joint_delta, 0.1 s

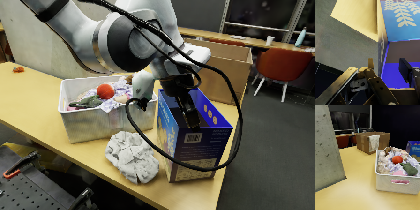R joints -7 14 -21 -124 -19 161 40, 580 -314 247, 27 -34 -90, 76 64 -1, 45. Camera 174 -438 542, 74 43 -51, 54 -84 7

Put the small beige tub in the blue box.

R543438504464473463537501
